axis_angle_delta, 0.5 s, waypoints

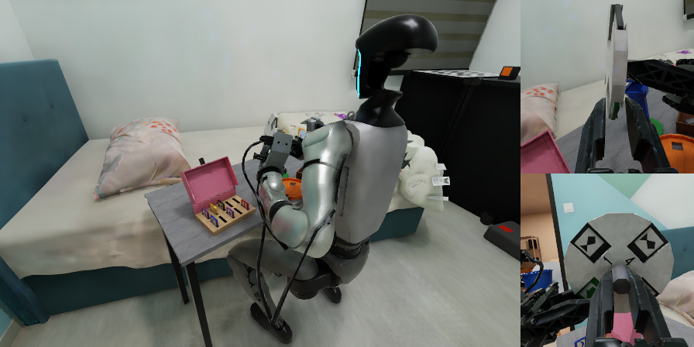R 231 71 325, 44 73 52, 89 -43 -14, 15. L 213 113 300, 80 -55 24, -48 -83 -28, 20. Camera -272 501 563, 70 -51 -49, -59 -81 0

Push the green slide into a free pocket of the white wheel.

right position: 0.1 -0.1 0.1; rotation: -0.33 0.39 -0.86 0.9; gripper: 0.0
left position: -0.8 0.8 -0.6; rotation: 0.01 -0.66 0.75 0.7; gripper: 2.0
